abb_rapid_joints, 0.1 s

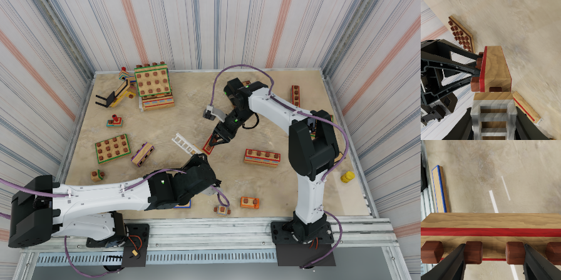R joints 29 116 93 -63 -43 -33, 297 -18 118, -28 62 -73, 80 -27 -54, 45. L joints -73 75 44 -16 -43 84, 210 27 153, 80 -26 -54, -28 62 -73, 31. Camera -113 -6 845, 49 0 -87, -2 -100 -1
T_ROB_R: MoveAbsJ [28.7,115.9,92.9,-63.5,-42.7,-33.2], vmax, fine, tool0;
T_ROB_R: g_MoveTo 45.2;
T_ROB_L: MoveAbsJ [-72.6,75.3,44.1,-15.7,-42.9,83.6], vmax, fine, tool0;
T_ROB_L: g_MoveTo 31.2;

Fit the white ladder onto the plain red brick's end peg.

T_ROB_R: g_MoveTo 0.0;
T_ROB_L: MoveAbsJ [-72.7,75.3,43.4,-14.7,-42.6,84.3], vmax, fine, tool0;
T_ROB_L: g_MoveTo 0.0;
